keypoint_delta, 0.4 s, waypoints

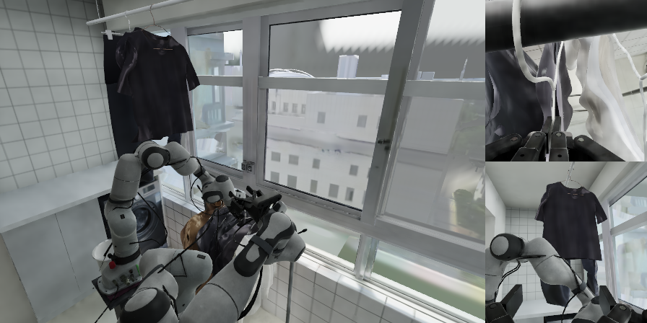R -19 474 911, -59 -31 74, 77 4 63, 88. L -20 883 1281, 27 94 23, 63 1 -78, 5. Camera 2104, 0 36 93, 100 0 0

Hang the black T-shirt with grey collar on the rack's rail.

R500500500504500503497500497 L500502500497501504503501496
